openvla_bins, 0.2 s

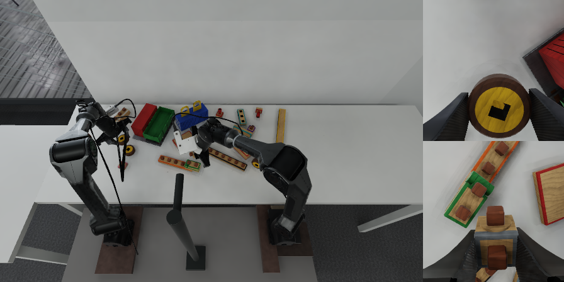R -58 44 891, -24 36 90, -35 -90 26, 31. L -397 -9 987, 13 43 89, 76 -62 19, 51. Camera 889, 0 -54 -84

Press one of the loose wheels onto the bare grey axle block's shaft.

108 121 126 133 114 143 0 140 129 121 123 132 108 28
